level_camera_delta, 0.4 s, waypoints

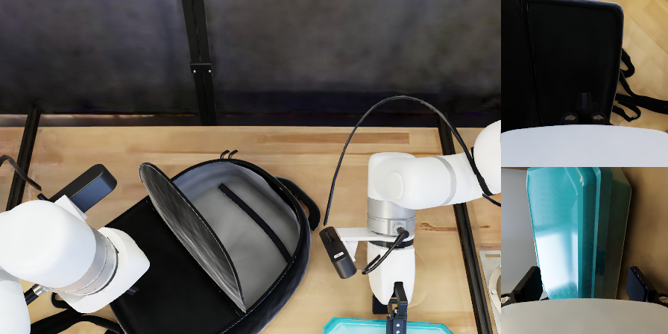R 247 893 129, 2 57 -82, 1 82 57, 88. L -181 748 170, 9 99 8, -76 12 -64, 0. Camera 950, 1 90 44, 100 -1 0

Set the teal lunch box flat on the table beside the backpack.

R495438521513500504501 L500500500
